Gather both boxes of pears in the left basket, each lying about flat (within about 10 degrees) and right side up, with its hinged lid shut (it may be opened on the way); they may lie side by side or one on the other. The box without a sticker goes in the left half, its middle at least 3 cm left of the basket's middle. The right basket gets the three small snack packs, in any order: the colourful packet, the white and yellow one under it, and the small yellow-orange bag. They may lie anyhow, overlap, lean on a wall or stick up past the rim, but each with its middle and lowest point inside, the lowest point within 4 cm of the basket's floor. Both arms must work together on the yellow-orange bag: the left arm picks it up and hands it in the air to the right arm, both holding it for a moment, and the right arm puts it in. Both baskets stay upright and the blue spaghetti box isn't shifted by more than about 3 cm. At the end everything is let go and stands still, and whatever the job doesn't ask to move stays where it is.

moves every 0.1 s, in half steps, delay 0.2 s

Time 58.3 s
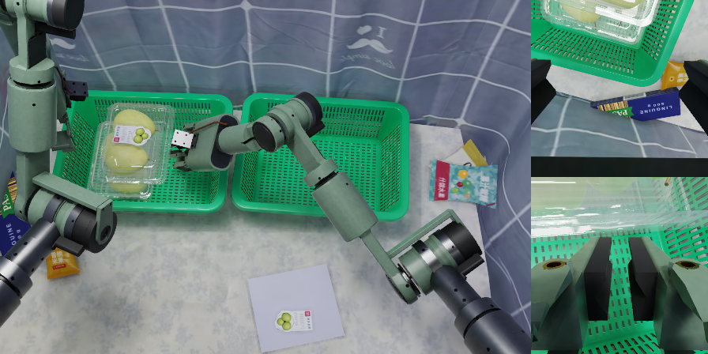C565 R456772395446578533524476594010e555729316 L416733384495600499521500402073e419710341

L500498498
hold
hold
hold
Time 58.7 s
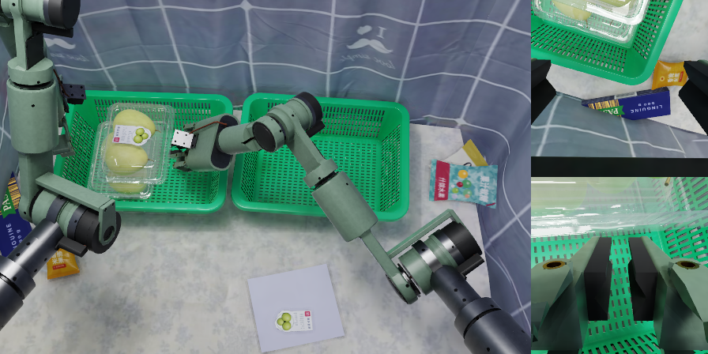C565 R456772395446578533524476594010e555729316 L416732382496600497523498403073e420709340

R488500501
R478500501
R474498501
R472498501
R476498501
R478498501
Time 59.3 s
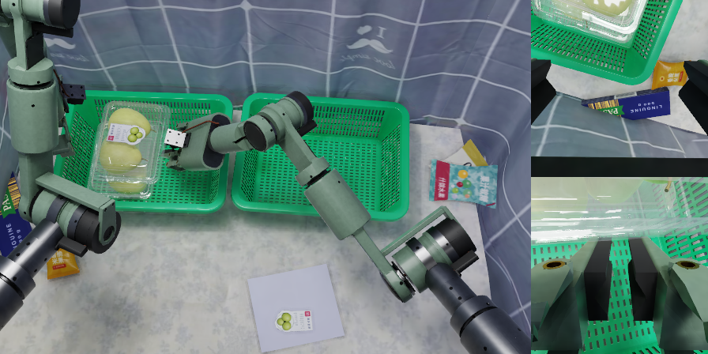C565 R452772396447578534524476594010e552727316 L416732382496600497523498403073e420709340

R478498501
R500478500
R522458499
R542436500500500502525
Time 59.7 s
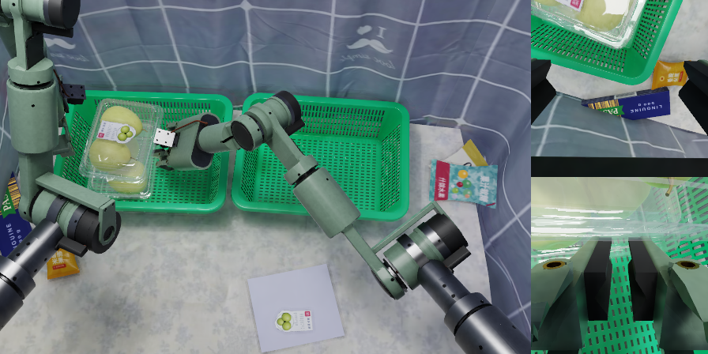C565 R448771395447578533523476594010e550724317 L416732382496600497523498403073e420709340

R554420498500500502525
R562416489500502500519
R559418477500500500505
R533454486
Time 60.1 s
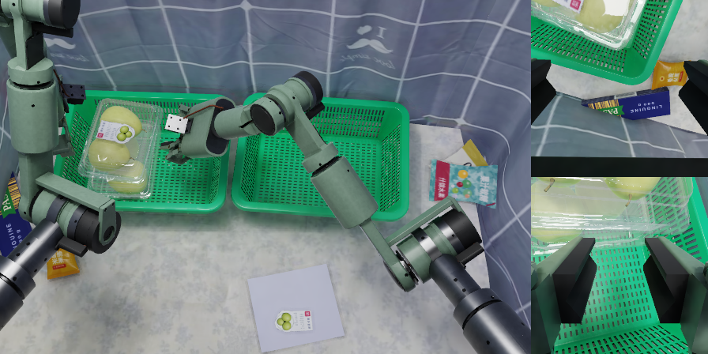C565 R456756395446577534524476594032e554724320 L416732382496600497523498403073e420709340

R508492500
hold
hold
hold
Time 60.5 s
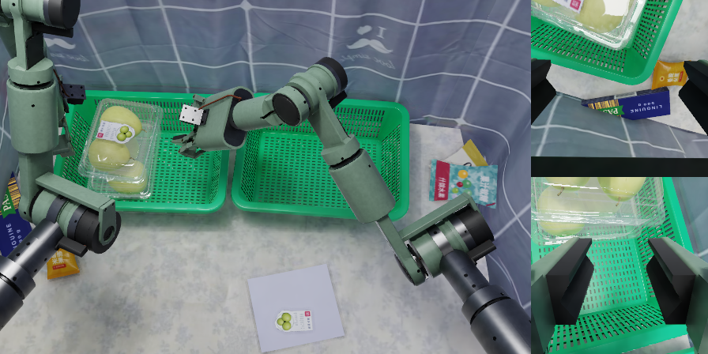C565 R462747393445576534524476594034e558724322 L416732382496600497523498403073e420709340

R506498498498504500500e500500500
R518492491488510505500e502498502
R531484483474516509500e506494506
R549474476462522512500e508490510
R561464467455528514500e513488511
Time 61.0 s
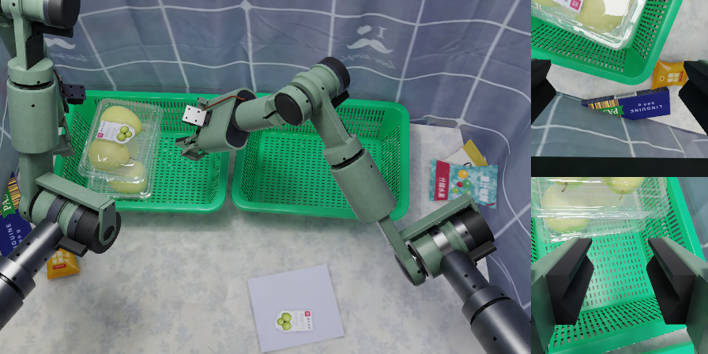C565 R465747391445578531529483594034e558724322 L416732382496600497523498403073e420709340

R572456459447532516500e517488513
R582450450443532515500e517486513
R590444446441532515500e519486515
R593440440441532513500e521486515
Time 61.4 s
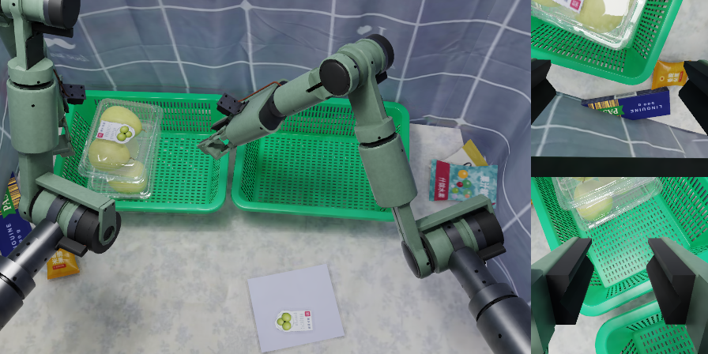C565 R479739383442580514550521584034e561722324 L416732382496600497523498403073e420709340

R597440438442530511500e523486515
R597442440446526508500e523486513
R594448444452522506500e521486513
R584456446460516502500e519488511
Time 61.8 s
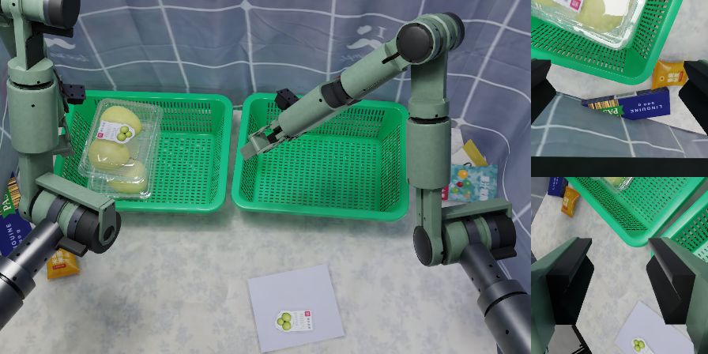C565 R499726370436577493563557552034e566719327 L416732382496600497523498403073e420709340

R570464455468512501500e516490509
R555476468476510501500e512494505
R531486483486506501500e506496504
R510496494e502498502
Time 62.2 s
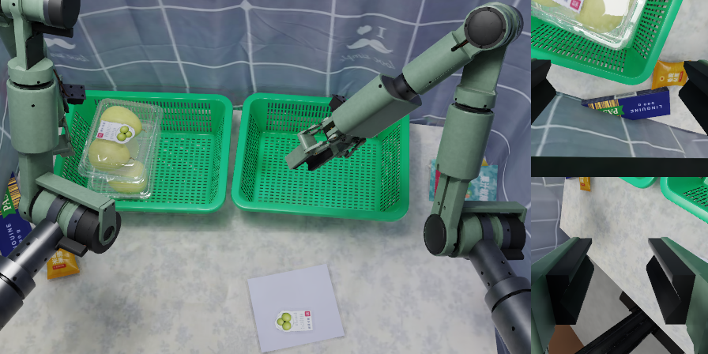C565 R515717359433572480567570525034e569717329 L416732382496600497523498403073e420709340

hold
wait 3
L502508504502498500500
L504514506504496498500
L506514506504496498500
